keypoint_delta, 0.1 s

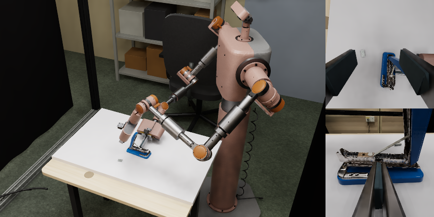R -115 1269 1490, -43 34 -84, -89 -1 45, 0. L -197 1140 1411, -35 86 37, 36 -25 90, 57. Camera 1294, 0 56 83, 100 0 0

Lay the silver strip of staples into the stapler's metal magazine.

R499500502500504500500504500 L510494510498504492498497500
